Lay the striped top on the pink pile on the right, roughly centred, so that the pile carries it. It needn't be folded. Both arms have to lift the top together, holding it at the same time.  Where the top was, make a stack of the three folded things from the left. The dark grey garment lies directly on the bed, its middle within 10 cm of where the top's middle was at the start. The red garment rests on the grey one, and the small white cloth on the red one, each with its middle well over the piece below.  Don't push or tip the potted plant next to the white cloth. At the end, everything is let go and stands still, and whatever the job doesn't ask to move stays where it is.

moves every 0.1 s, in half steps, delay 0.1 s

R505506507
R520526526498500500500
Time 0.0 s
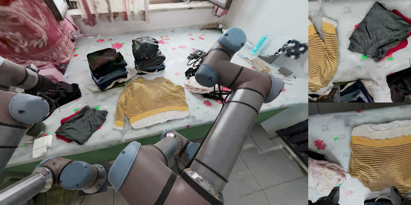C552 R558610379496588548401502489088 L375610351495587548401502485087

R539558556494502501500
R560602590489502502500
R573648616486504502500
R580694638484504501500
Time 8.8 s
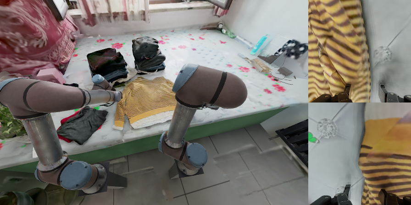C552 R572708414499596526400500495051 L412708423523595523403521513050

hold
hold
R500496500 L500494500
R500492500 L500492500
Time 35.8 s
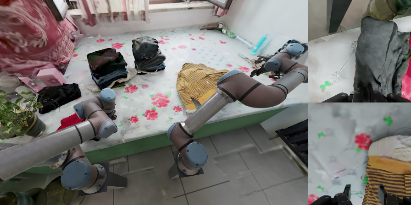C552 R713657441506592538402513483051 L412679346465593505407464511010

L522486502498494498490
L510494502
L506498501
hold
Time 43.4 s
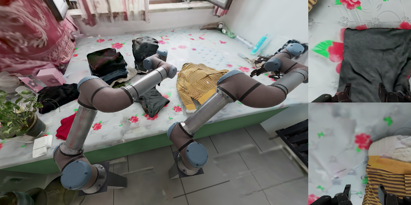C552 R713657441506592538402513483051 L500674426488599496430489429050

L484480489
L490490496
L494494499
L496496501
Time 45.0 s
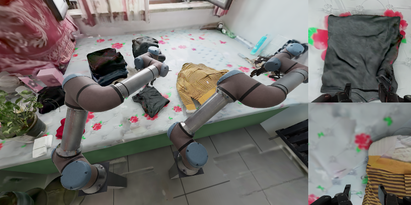C552 R713657441506592538402513483051 L478673427485599496429487431050

L238526475494508511500
L206532449494510511500
L261528452494508509500
L221534421492510511500
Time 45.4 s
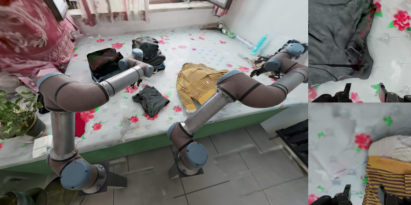C552 R713657441506592538402513483051 L446676424481598494428482434050

L296526434493506507500
L255536403490508508500
L315528419493506507500
L271538383490508508500
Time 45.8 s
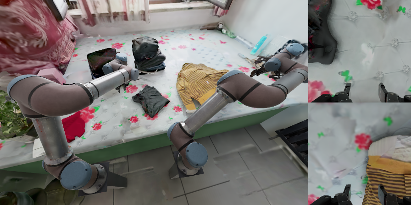C552 R713657441506592538402513483051 L418680415477597492426477437050

L243546344486508510500
L288540364488508508500
L272548330486508508500
L338536368489506504500
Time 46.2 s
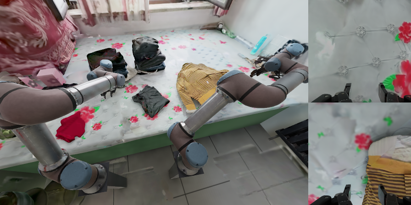C552 R713657441506592538402513483051 L391685400473596488425472440050

L325542340487506506500
L323548317487506506500
L360538348489506504500
L362542334487506504500
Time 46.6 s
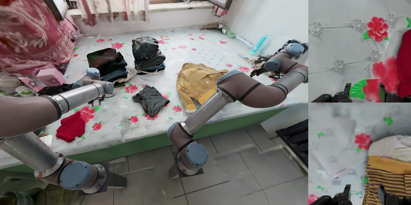C552 R713657441506592538402513483051 L370690381471594484424467444050

L378540337487506502500
L393538345487506502500
L416532374489504502500
L446522413494502501500
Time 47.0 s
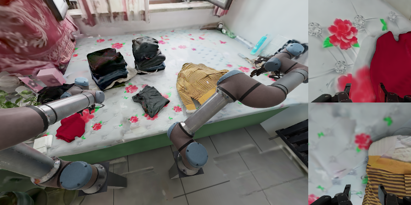C552 R713657441506592538402513483051 L356694362469593480423464447050

L468514448
L485508471
L493504484
L497502491
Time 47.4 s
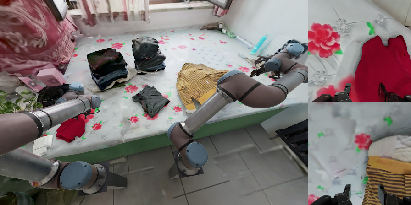C552 R713657441506592538402513483051 L352695357469593479423463448050

L499502496
hold
hold
hold
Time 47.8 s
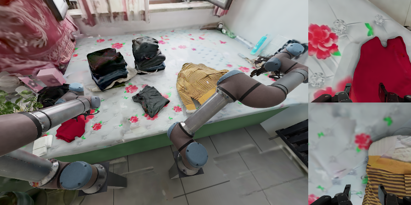C552 R713657441506592538402513483051 L352696356469593479423463448050

hold
L500512502
L500524500
L498536500
L497544495
L495548495500498500500
L495550495
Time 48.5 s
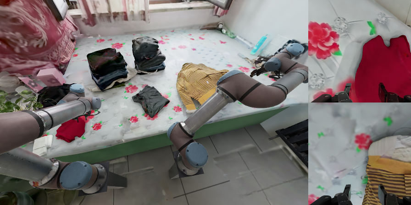C552 R713657441506592538402513483051 L352700356469593479423463448050

L495546495
L497536495500498500460
L496524497500498500460
L498514498498498500460
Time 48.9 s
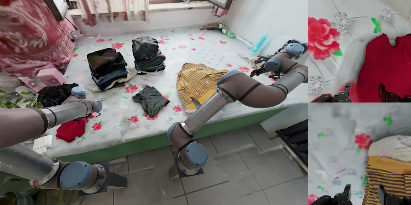C552 R713657441506592538402513483051 L351705355469593479424463447050

L498508498
L500504498498498500462
L500502500500500500478
L500502500500500500486
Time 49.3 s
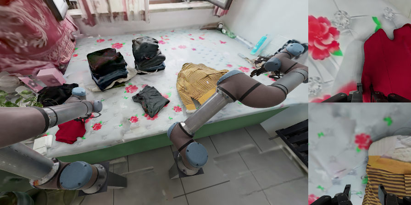C552 R713657441506592538402513483051 L351706355469593479424463447011

L500500500500500500488
L500500500500500500490
L500500500500500500490
L500500500500500500490
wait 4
L509486506
L519472509
L548446527506506491490
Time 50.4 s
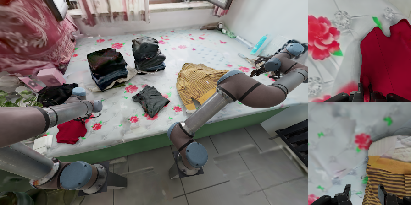C552 R713657441506592538402513483051 L351706355469593478424463447009

L578422544514514480490
L602408556517520471490
L617398565523524463490
L626396569523526459490
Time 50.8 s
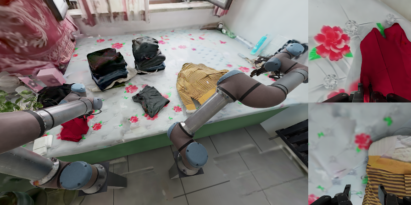C552 R713657441506592538402513483051 L358698359475595483420470449009

L632394572526528458490
L602418554520522467490
L571444537514516478490
L541466521508508487490
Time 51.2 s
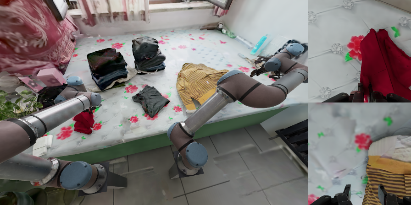C552 R713657441506592538402513483051 L374686368491599495411490456009

L522482512505504493490
L511490508
L507494505
L504496503
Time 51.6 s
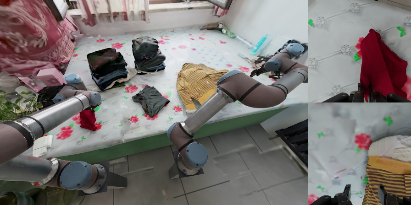C552 R713657441506592538402513483051 L376684369494600497410493457009

hold
hold
hold
hold
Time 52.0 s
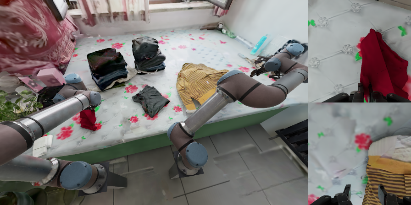C552 R713657441506592538402513483051 L377683369494600498410494458009

hold
L505498507
L521492532
L549484569500502502490
L586476612500504502490
L630470654500506500490
L674466689500508500490
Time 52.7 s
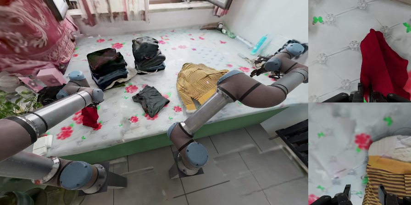C552 R713657441506592538402513483051 L382681377494600498409493458009

L648474654500506500490
L684476668500506500490
L723482675500508498490
L687488638
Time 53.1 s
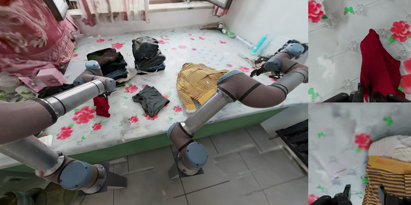C552 R713657441506592538402513483051 L401677397494600499408494461009

L731494646500506498490
L675500603
L722506612500506500490
L765514611502508500490
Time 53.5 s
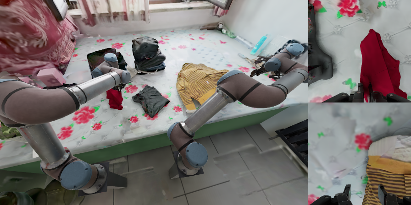C552 R713657441506592538402513483051 L426676415494600499407494463009

L722514587500506500490
L760522582500506500490
L779530565500506498490
L723526547
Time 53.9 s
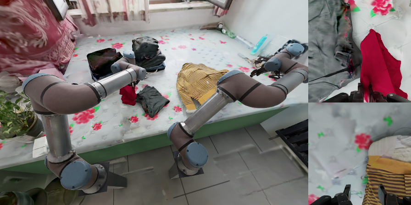C552 R713657441506592538402513483051 L454677427494600500406495466009

L740532533500506498490
L736536519500506500490
L734540508500506500490
L711540498
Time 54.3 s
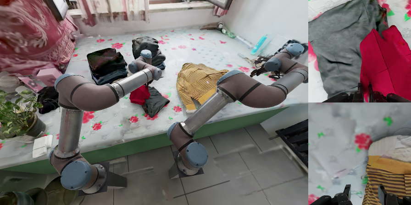C552 R713657441506592538402513483051 L487681432495600501405495468009

L663534494
L609524493
L562516494
L531512495
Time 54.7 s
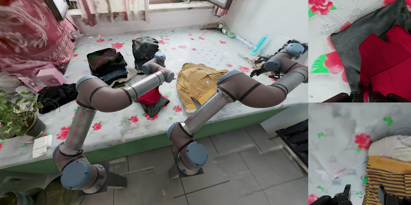C552 R713657441506592538402513483051 L506684431495600501405496470009

L515508496
L507506497
L502506498
hold
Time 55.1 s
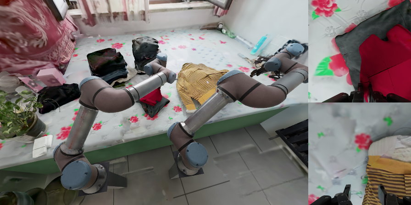C552 R713657441506592538402513483051 L508685431495600501405495470009

hold
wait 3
L504510503
L510520504
L515530507
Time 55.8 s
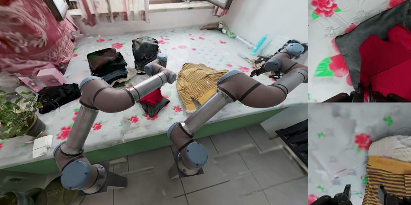C552 R713657441506592538402513483051 L508686431495600500405495470009

L519536507
L523538508
L525540506
L525542506
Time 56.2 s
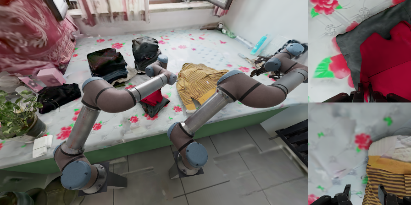C552 R713657441506592538402513483051 L509690432495600500405495470009

L525540506
L519530505500502498540
L515520505500502498540
L510512502500502498540
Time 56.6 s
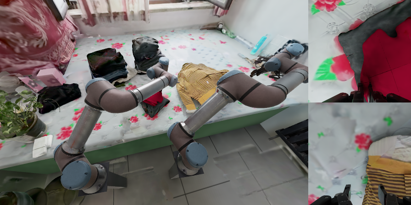C552 R713657441506592538402513483051 L512694432495600500405495470009

L506506501500502500540
L504504501500500500531
L502504500500500500515
hold
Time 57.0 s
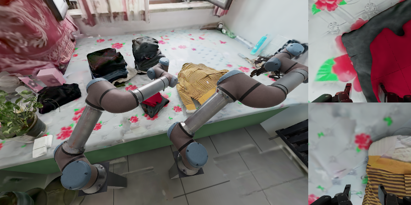C552 R713657441506592538402513483051 L513695433495600500405496470049

hold
hold
hold
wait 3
L491480492500500500537
